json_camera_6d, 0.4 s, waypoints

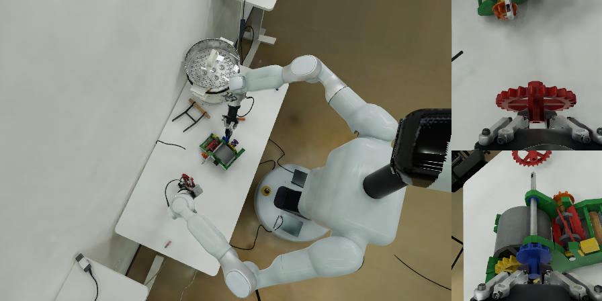R 11 -69 1300, -18 90 40, -61 -42 67, 16. L -209 174 1251, -11 -18 98, 55 81 21, 19. Camera 1336, 0 -23 -97
{"right": {"position": [0.011, -0.069, 1.300], "rotation": [-0.773, 0.123, -0.622, -0.608, -0.423, 0.672], "gripper": 0.016}, "left": {"position": [-0.209, 0.174, 1.251], "rotation": [0.828, -0.560, -0.013, 0.551, 0.809, 0.206], "gripper": 0.019}}

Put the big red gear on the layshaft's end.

{"right": {"position": [0.011, -0.069, 1.300], "rotation": [-0.773, 0.123, -0.622, -0.608, -0.422, 0.672], "gripper": 0.000}, "left": {"position": [-0.156, 0.104, 1.258], "rotation": [0.669, -0.657, -0.348, 0.714, 0.698, 0.055], "gripper": 0.000}}
